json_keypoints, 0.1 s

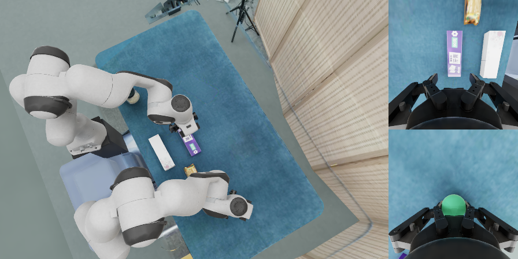R 500 -383 29, 0 -1 -100, -72 -70 0, 52. L 459 50 134, 0 1 -100, -100 -7 -1, 85. Camera 366 -264 1318, 11 23 -97, 91 -42 0
{"right": {"points": [499.7, -382.1, 149.3, 526.0, -357.7, 29.2, 474.2, -408.0, 29.4]}, "left": {"points": [458.6, 49.5, 253.5, 406.8, 46.5, 133.2, 511.6, 53.7, 133.8]}}

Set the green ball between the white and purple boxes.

{"right": {"points": [499.4, -381.9, 153.3, 511.1, -371.6, 33.3, 488.3, -393.8, 33.4]}, "left": {"points": [455.1, 78.3, 273.6, 402.7, 75.0, 153.5, 507.5, 81.9, 153.6]}}
